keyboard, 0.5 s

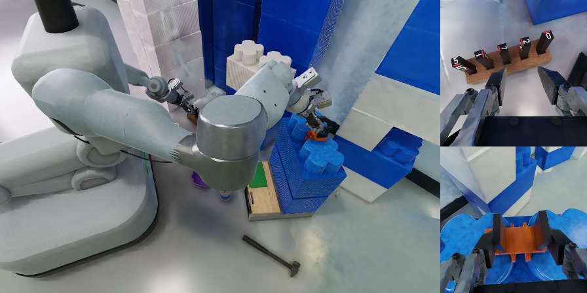R 355 560 523, 71 71 4, 8 -2 -100, 57. L -150 864 933, 49 82 29, 52 0 -86, 43. Camera 1022, 0 79 62, 100 0 0

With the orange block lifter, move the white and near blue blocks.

R> a1 f7 x40 L> x1
